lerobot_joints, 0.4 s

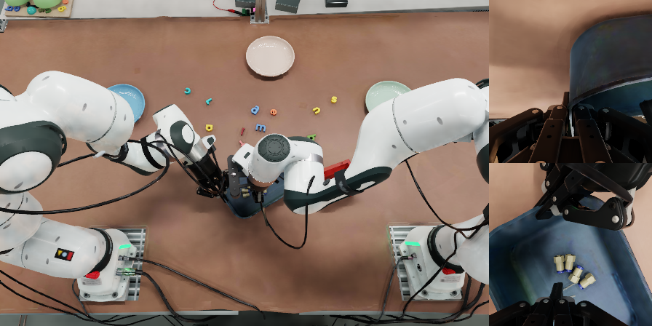R joints 33 28 37 -123 -27 149 -8, 191 42 72, -1 13 -99, 100 9 0, 1. L joints -14 17 -29 -145 -60 133 -17, 164 139 58, -60 -46 -66, 49 -86 14, 5. Camera -50 57 1034, 33 1 -94, -1 -100 -2
{"right_j1.pos": 32.8, "right_j2.pos": 27.9, "right_j3.pos": 37.0, "right_j4.pos": -122.6, "right_j5.pos": -26.7, "right_j6.pos": 149.5, "right_j7.pos": -7.6, "right_grip.pos": 2, "left_j1.pos": -14.3, "left_j2.pos": 17.4, "left_j3.pos": -29.5, "left_j4.pos": -145.3, "left_j5.pos": -60.3, "left_j6.pos": 132.6, "left_j7.pos": -17.4, "left_grip.pos": 6}

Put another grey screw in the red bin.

{"right_j1.pos": 33.8, "right_j2.pos": 24.4, "right_j3.pos": 36.6, "right_j4.pos": -123.7, "right_j5.pos": -24.3, "right_j6.pos": 147.4, "right_j7.pos": -1.5, "right_grip.pos": 0, "left_j1.pos": -14.3, "left_j2.pos": 17.4, "left_j3.pos": -29.5, "left_j4.pos": -145.3, "left_j5.pos": -60.3, "left_j6.pos": 132.6, "left_j7.pos": -17.4, "left_grip.pos": 0}
